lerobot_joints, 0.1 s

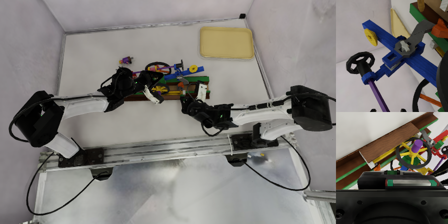R joints 74 83 36 8 39 72, 199 -87 124, 76 40 -50, -2 79 61, 17. L joints -50 96 47 32 13 107, 288 10 187, 44 -85 -27, 9 35 -93, 20. Camera -145 5 885, 36 -2 -93, -9 -100 -2
{"right_j1.pos": 74.1, "right_j2.pos": 83.0, "right_j3.pos": 35.7, "right_j4.pos": 7.6, "right_j5.pos": 38.7, "right_j6.pos": 72.1, "right_grip.pos": 19, "left_j1.pos": -49.6, "left_j2.pos": 96.2, "left_j3.pos": 47.5, "left_j4.pos": 32.5, "left_j5.pos": 12.9, "left_j6.pos": 107.4, "left_grip.pos": 22}

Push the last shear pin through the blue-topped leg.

{"right_j1.pos": 75.1, "right_j2.pos": 90.3, "right_j3.pos": 30.8, "right_j4.pos": 39.5, "right_j5.pos": 49.7, "right_j6.pos": 82.6, "right_grip.pos": 4, "left_j1.pos": -49.6, "left_j2.pos": 96.2, "left_j3.pos": 47.5, "left_j4.pos": 32.5, "left_j5.pos": 12.9, "left_j6.pos": 107.4, "left_grip.pos": 21}
